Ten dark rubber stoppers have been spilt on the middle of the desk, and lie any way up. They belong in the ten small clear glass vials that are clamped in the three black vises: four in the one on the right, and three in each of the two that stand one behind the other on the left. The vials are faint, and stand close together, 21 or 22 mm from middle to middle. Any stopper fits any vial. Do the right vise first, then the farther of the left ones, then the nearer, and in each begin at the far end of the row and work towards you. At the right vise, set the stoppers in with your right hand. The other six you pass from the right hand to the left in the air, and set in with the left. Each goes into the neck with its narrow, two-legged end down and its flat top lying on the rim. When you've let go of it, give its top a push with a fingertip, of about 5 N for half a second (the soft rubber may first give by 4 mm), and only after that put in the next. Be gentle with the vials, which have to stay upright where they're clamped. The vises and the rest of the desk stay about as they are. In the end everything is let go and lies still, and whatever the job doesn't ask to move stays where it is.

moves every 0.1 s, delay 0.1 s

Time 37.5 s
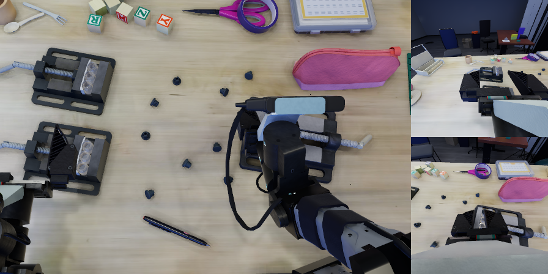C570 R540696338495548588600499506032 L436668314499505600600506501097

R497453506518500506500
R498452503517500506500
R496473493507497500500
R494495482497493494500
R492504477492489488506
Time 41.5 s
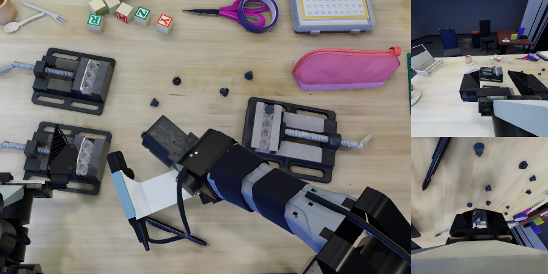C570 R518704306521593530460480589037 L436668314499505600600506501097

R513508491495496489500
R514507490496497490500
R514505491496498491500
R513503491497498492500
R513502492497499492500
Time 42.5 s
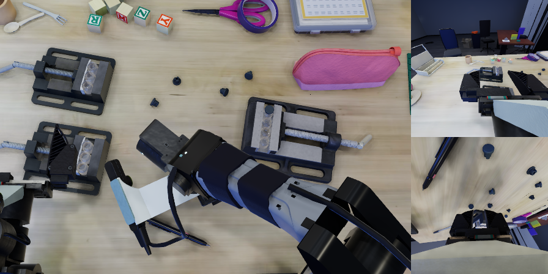C570 R519706305527592529455485588037 L436668314499505600600506501097

R508502495498500496500
R505502496
R503501498
R501501498
hold
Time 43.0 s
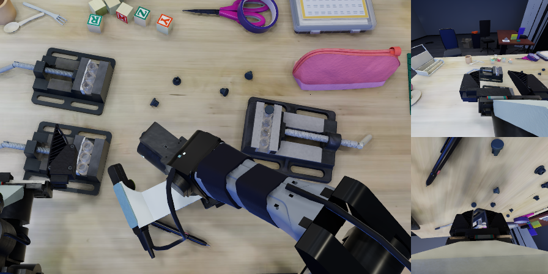C570 R521706304530592527454488588037 L436668314499505600600506501097

hold
R503506497498500498500
R505510495497500497500
R506510495497500497500
R506510495497500497500
R505509495497500497500
R504510496497500497500
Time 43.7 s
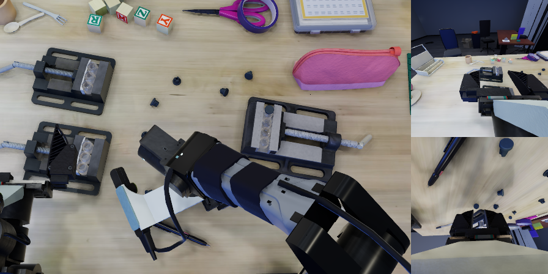C570 R523709303533591525454493589037 L436668314499505600600506501097

R505509495497500497500
R503509496497500497500
R502510497497500497500
R501508498498500498500
R500504499
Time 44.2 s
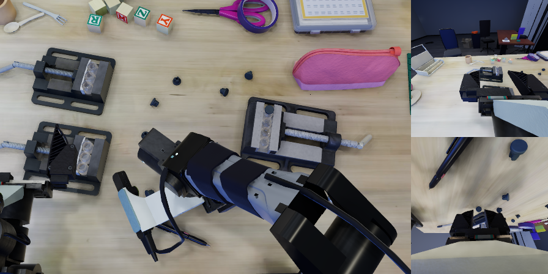C570 R525712301538590521454499589037 L436668314499505600600506501097

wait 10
R498500501
R498500501
R498500501
hold
hold
hold
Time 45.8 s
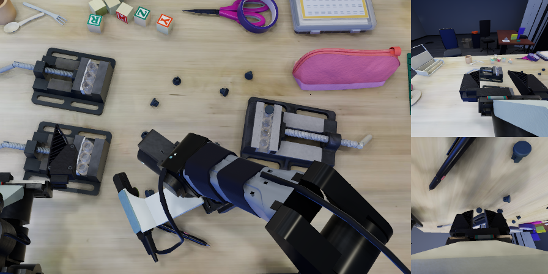C570 R524713302538590521454499589037 L436668314499505600600506501097

hold
R500500500500500500473
R500500500500500500473
R500500500500500500486
hold
hold
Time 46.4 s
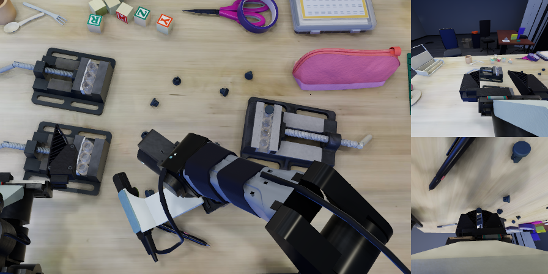C570 R524712302537590521454498589015 L436668314499505600600506501097

hold
R500500500500500500506
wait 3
R499494501500503503500
R498489501501506505500
R499483504503511510500
R499477505506515515500
R502475508507519518500
R505477507507520519500
R506482507506521519500
R504484508506520520500
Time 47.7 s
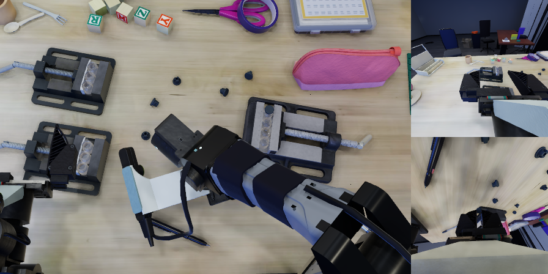C570 R525704304524594524473483595015 L436668314499505600600506501097

R501484511507520521500
R500483513508520521500
R499482514508520522500
R499482516508520522500
R499482517509520523500
